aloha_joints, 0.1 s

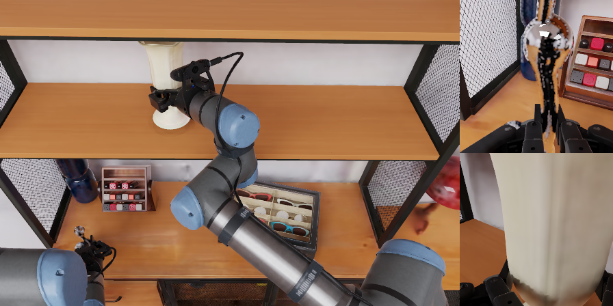R joints -37 -128 -40 -27 75 3, 716 136 622, 77 58 -26, 60 -80 0, 73. L joints -91 -129 -138 67 110 -12, 553 420 125, 89 32 -32, 36 -93 6, 14. Camera -9 -7 1173, 67 -2 -74, -1 -100 2
[-1.592, -2.253, -2.416, 1.175, 1.922, -0.204, 0.16, -0.646, -2.234, -0.706, -0.471, 1.307, 0.060, 0.83]

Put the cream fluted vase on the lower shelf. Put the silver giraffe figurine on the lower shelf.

[-1.591, -2.218, -2.427, 1.152, 1.920, -0.203, 0.00, -0.651, -2.220, -0.727, -0.463, 1.309, 0.059, 0.37]
